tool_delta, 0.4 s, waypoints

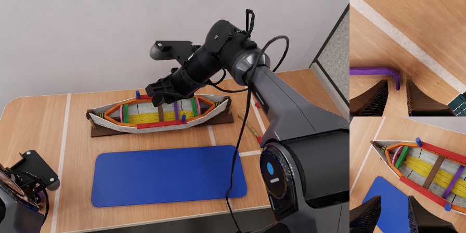R -28 457 359, -56 83 10, 73 43 53, 34. L -352 629 163, -1 100 1, 75 2 -66, 23. Camera 646, 0 83 56, 100 0 0

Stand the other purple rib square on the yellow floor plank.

R500500500500500500501 L502501503498500500499
